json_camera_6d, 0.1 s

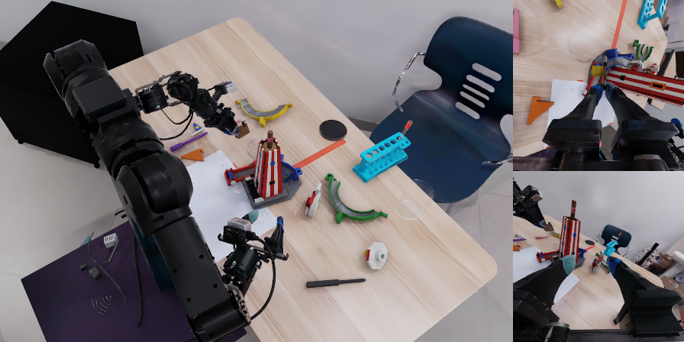R 26 98 1030, 44 -73 52, 86 18 -47, 52. L -55 -102 1252, 64 53 56, 61 10 -78, 4. Camera 1094, 1 -57 -82
{"right": {"position": [0.026, 0.098, 1.030], "rotation": [-0.253, -0.655, -0.712, 0.861, 0.183, -0.475], "gripper": 0.052}, "left": {"position": [-0.055, -0.102, 1.252], "rotation": [0.467, -0.845, 0.260, 0.613, 0.098, -0.784], "gripper": 0.004}}

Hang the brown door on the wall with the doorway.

{"right": {"position": [0.019, 0.092, 1.038], "rotation": [-0.348, -0.615, -0.708, 0.851, 0.110, -0.514], "gripper": 0.037}, "left": {"position": [-0.062, -0.088, 1.227], "rotation": [0.457, -0.830, 0.320, 0.594, 0.017, -0.804], "gripper": 0.000}}
